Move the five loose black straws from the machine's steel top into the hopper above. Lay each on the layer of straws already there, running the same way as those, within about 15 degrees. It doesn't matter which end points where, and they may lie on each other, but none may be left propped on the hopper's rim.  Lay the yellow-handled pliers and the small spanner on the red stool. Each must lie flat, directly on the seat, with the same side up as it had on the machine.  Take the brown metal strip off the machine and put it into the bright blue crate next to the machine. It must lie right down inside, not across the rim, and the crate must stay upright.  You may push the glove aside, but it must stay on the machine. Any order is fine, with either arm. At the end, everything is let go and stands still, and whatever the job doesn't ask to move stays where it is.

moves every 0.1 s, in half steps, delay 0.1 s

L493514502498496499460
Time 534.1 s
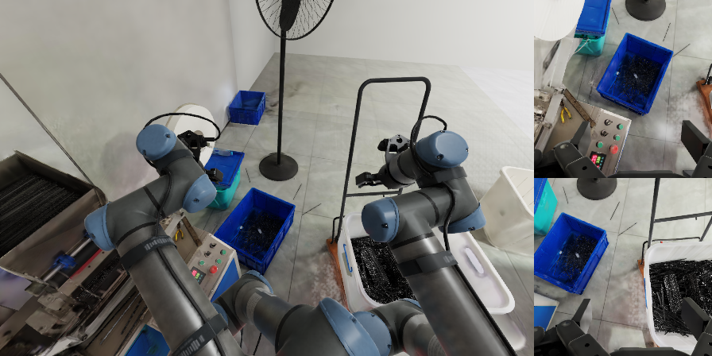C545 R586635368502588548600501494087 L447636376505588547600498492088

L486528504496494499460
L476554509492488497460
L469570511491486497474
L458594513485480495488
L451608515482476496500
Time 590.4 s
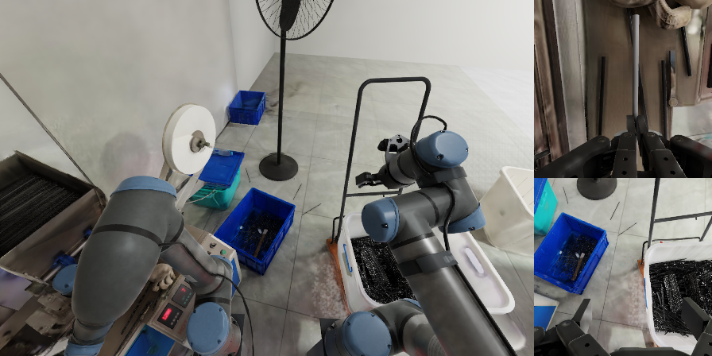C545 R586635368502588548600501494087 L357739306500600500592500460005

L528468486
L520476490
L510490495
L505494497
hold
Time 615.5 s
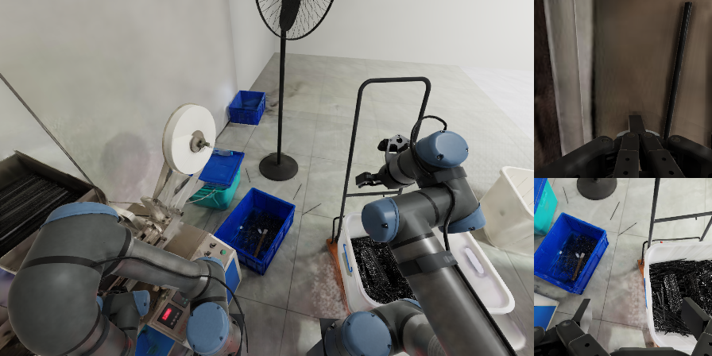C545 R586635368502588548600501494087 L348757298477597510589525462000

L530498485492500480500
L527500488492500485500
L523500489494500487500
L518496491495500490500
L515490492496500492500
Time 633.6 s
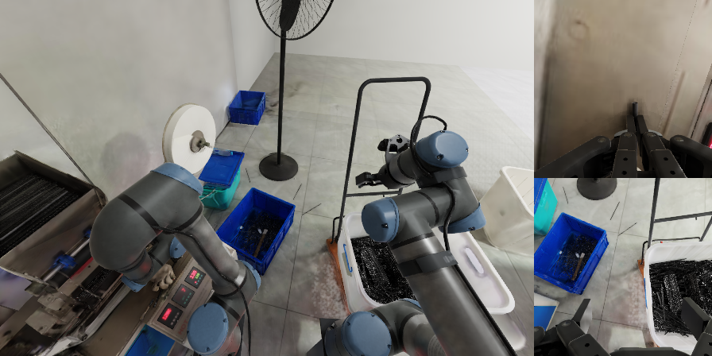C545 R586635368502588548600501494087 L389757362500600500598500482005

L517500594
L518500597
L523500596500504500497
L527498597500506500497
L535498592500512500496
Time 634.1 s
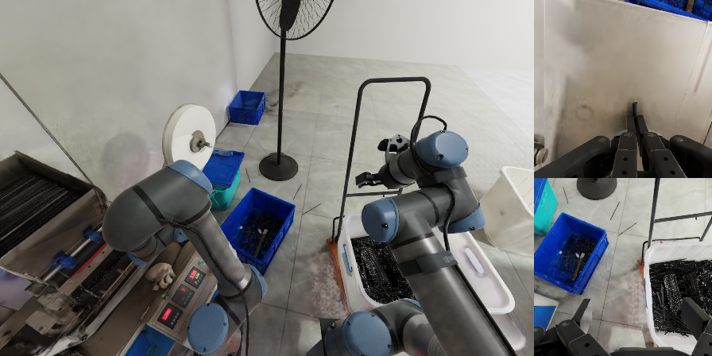C545 R586635368502588548600501494087 L394757384500600500598500480005

L540496589500514500497
L538498576500516500496
L533498566500514500497
L522500543500510500497
L515498530500506500497
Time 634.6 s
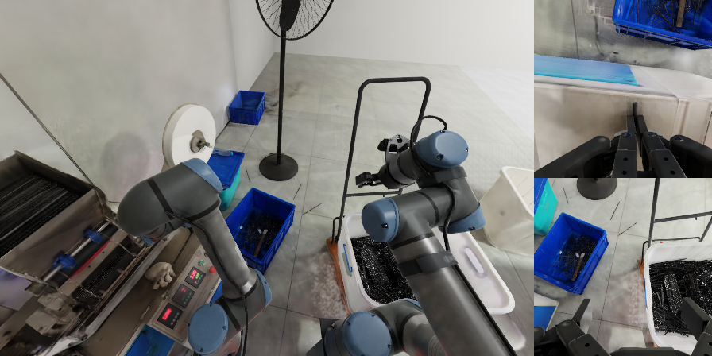C545 R586635368502588548600501494087 L401756400500600500596500471005

L506500515
L504500508
hold
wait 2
L504484499
L509468497
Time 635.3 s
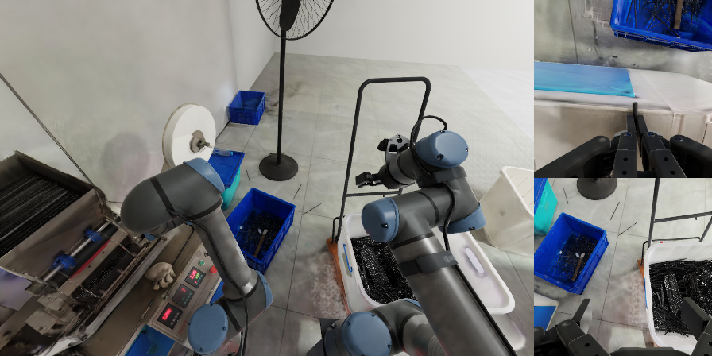C545 R586635368502588548600501494087 L403756403500600500595500469005

L516438495
L522422490
L523394480
L523378470
L510368451500504500496
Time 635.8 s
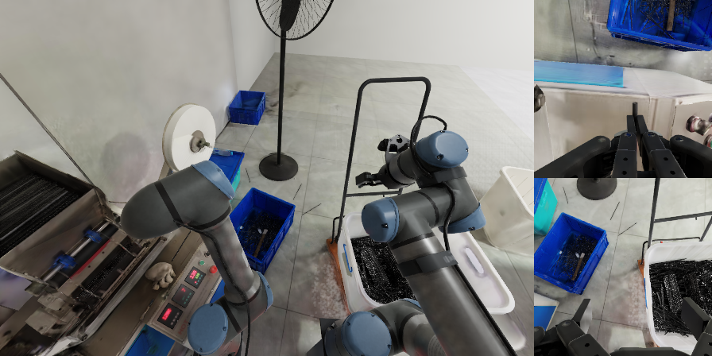C545 R586635368502588548600501494087 L408736400500600500595500469005

L498370436
L486376422500506500497
L483378418501506503497
L480380415501506503497
L481380418500506500496
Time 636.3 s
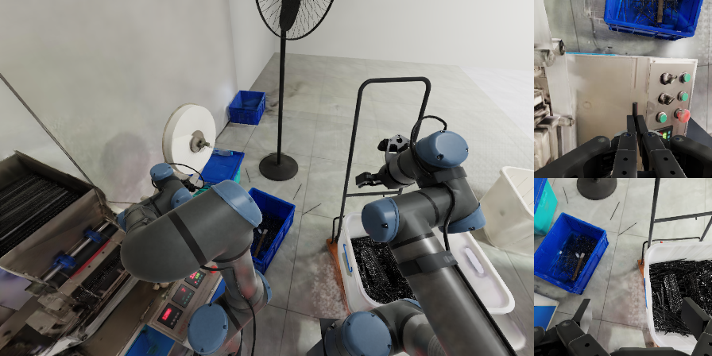C545 R586635368502588548600501494087 L405708383499600500594501465005

L480378420
L479376423500506500496
L478372427
L476370433
L476366439
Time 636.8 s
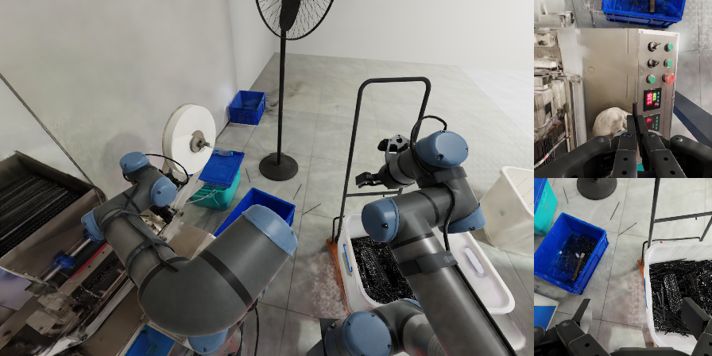C545 R586635368502588548600501494087 L401682367500600500592500462005

L475366443502502501496
L475364449
L473364453
L475362456
L475362456
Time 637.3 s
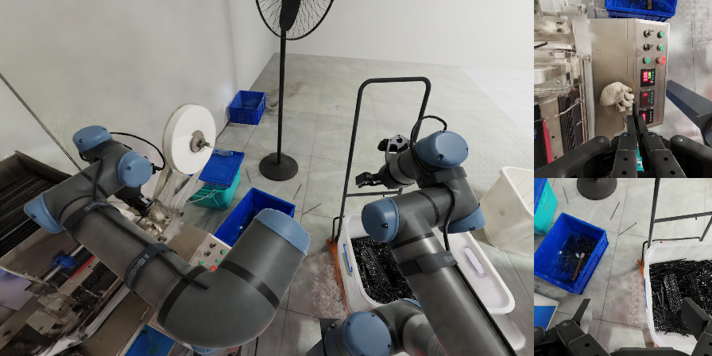C545 R586635368502588548600501494087 L395648354500600500592500461005

L470362458
L462364462
L442372472
L425380484
L400404503
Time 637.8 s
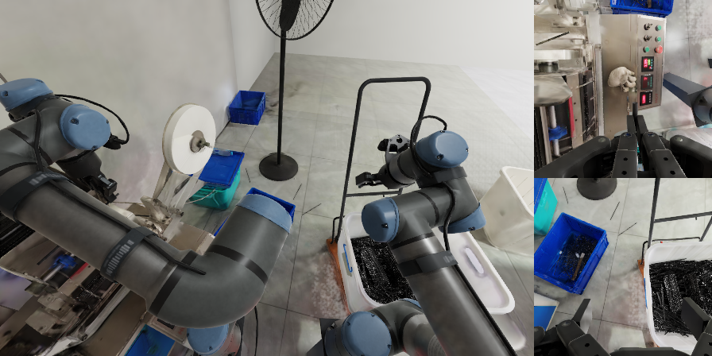C545 R586635368502588548600501494087 L384617346500600500592500461005

L387420517
L372450536
L367468544
L365488552
L366494555
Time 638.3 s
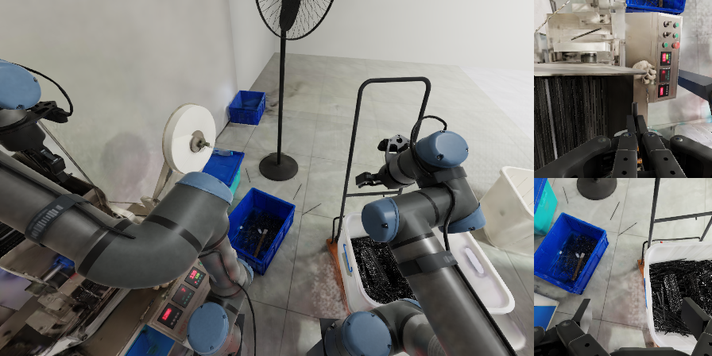C545 R586635368502588548600501494087 L355605354500600500592500461005

L370510556
L372520555
L397552544
L417576536
L453600520
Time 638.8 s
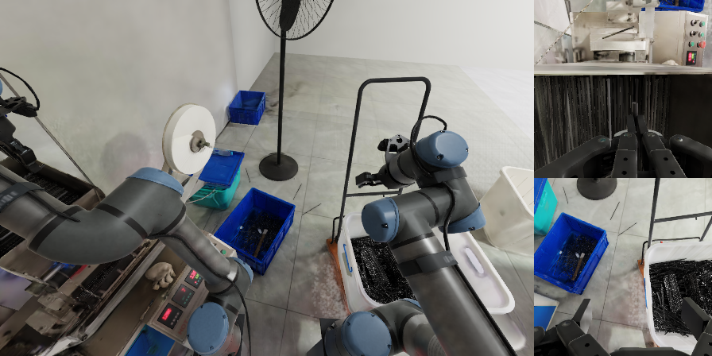C545 R586635368502588548600501494087 L329613365500600500592500461005

L473604512
L495600503
L499586502
L502570501
L502558501
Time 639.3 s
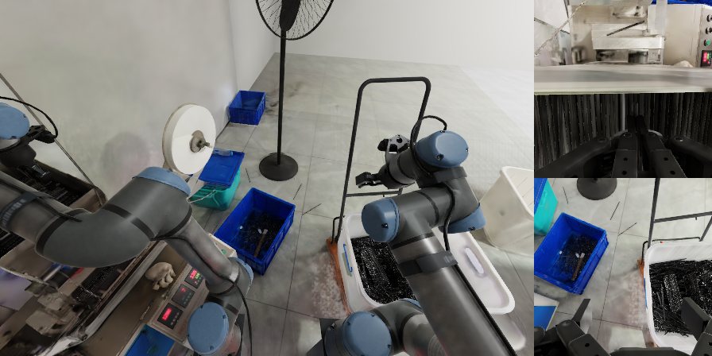C545 R586635368502588548600501494087 L325634367500600500592500461005

L503540499
L503530499
L501512498
hold
hold
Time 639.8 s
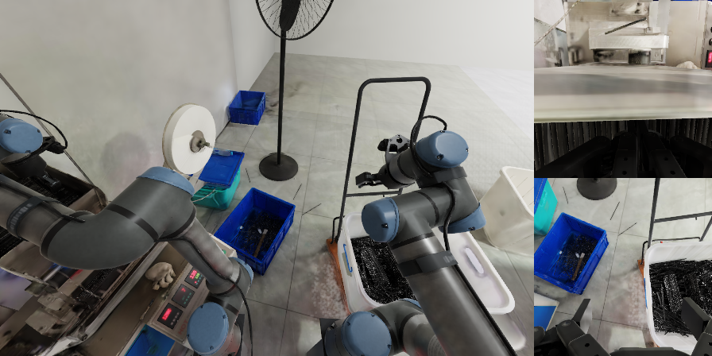C545 R586635368502588548600501494087 L325642367500600500592500461005

hold
L500496500500500500524
L500496500500500500524
L500498500500500500524
L500500500500500500513
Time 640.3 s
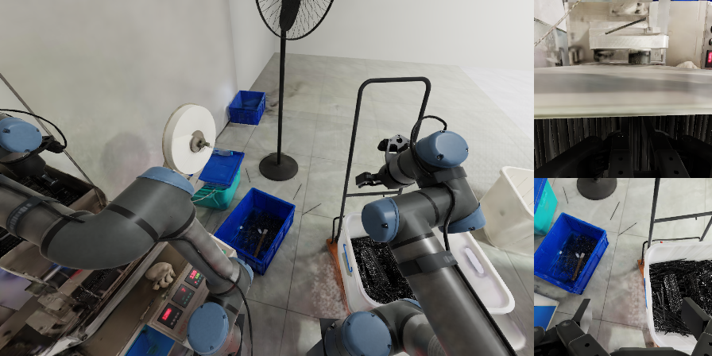C545 R586635368502588548600501494087 L325641367500600500592500461027

L500484500
L500468500
L500438500
L500422500
L515394494
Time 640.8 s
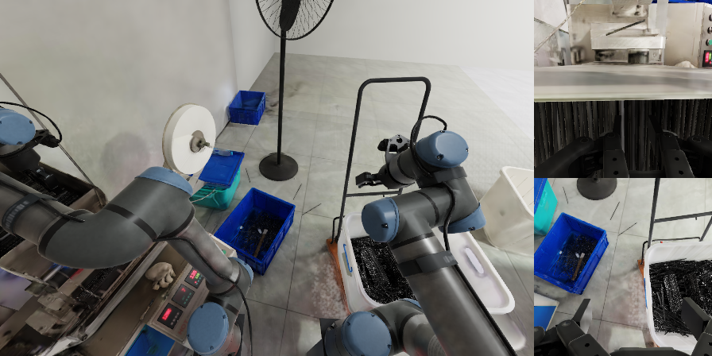C545 R586635368502588548600501494087 L326633367500600500592500461029

L527384488
L564394473
L591416461
L621452447
L630474444
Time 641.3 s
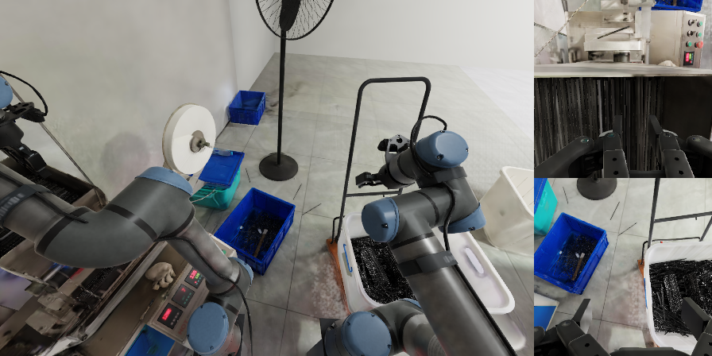C545 R586635368502588548600501494087 L341609360500600500592500461029

L635496442
L635498442
L632514439
L628528437
L611560433
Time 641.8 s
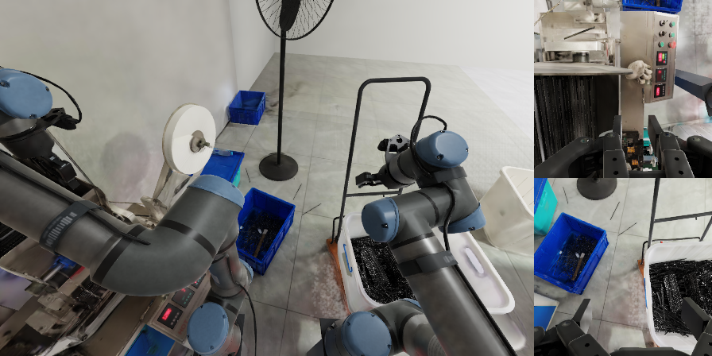C545 R586635368502588548600501494087 L369610348500600500592500461029

L594580432
L563610437
L540622442
L512636451
L498638455
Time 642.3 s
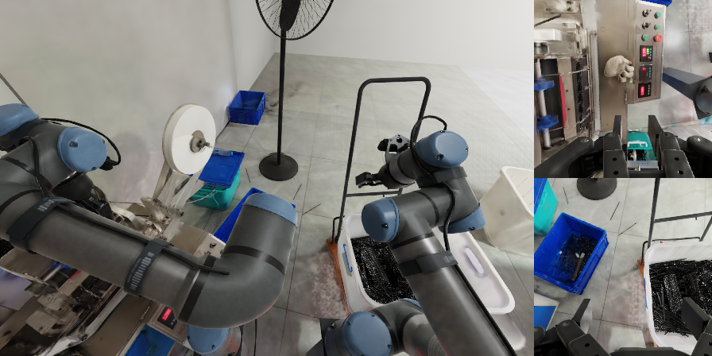C545 R586635368502588548600501494087 L386635332500600500592500461029

L488642460
L486640460
L486640460
L486640460
L484642461
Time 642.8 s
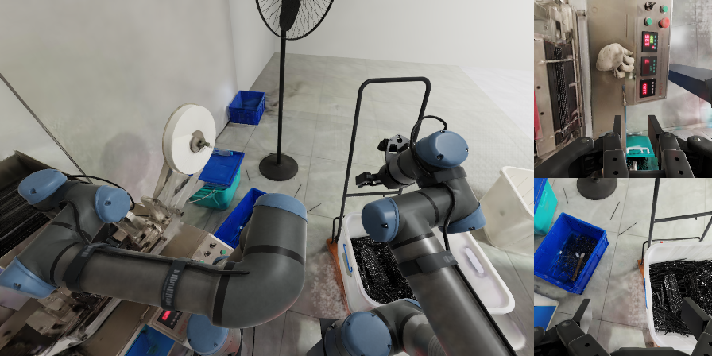C545 R586635368502588548600501494087 L383668323500600500592500461029

L482642460
L479642461500496500500
L479640461
L478638463498494499500
L476636465498494499500
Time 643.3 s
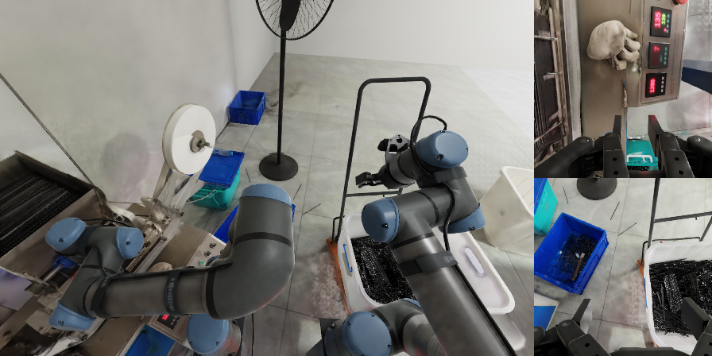C545 R586635368502588548600501494087 L378700314499600500593501463029

L477622467500494500500
L480608472501494498500
L484584478
L487572483501496498500
L492548487
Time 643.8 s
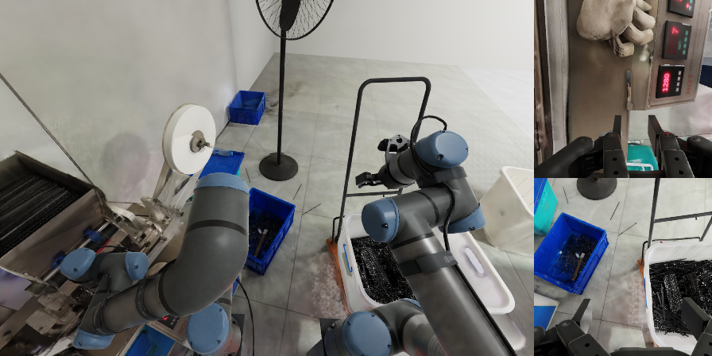C545 R586635368502588548600501494087 L373723308500600500594500467029

L496536492500496500500
L499516496
L501508498
hold
hold
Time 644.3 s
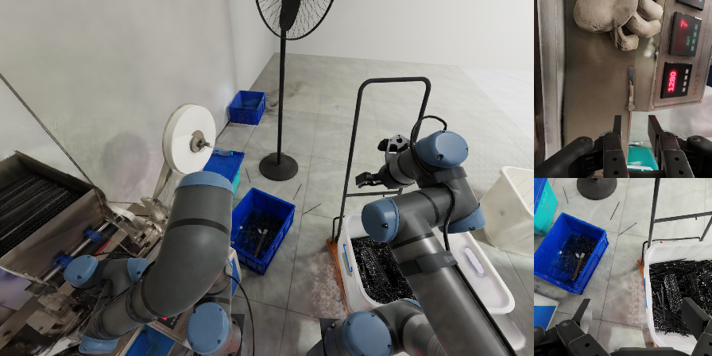C545 R586635368502588548600501494087 L372727307500600500595500469029

hold
L502518501
L502536501
L503566499500502500500
L504584499
L504598499501504498500
L504598501
